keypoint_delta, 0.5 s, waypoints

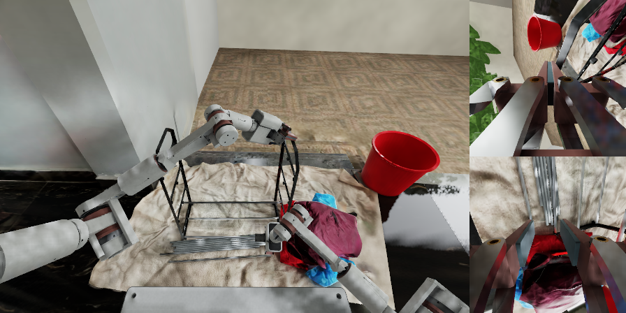R 125 844 380, 1 94 35, 5 -35 93, 33. L 185 470 558, 74 55 40, -49 84 -25, 0. Base. Camera 1029, 0 71 71, 100 0 0

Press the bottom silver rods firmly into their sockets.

R513495504492499515519489515 L501501501496505496497506497 B500500499
